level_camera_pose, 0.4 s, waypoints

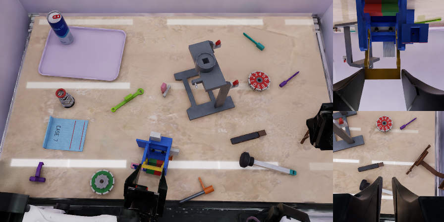R 331 623 221, -3 57 82, 100 0 4, 16. L -58 791 133, 16 61 78, -98 0 20, 57. Camera 907, -2 93 37, 100 2 0
R583656305497557582600500504016 L485698283516561578402500520057

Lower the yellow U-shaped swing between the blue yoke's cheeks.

R583656305497557582600500504015 L485698283516558580402499521015
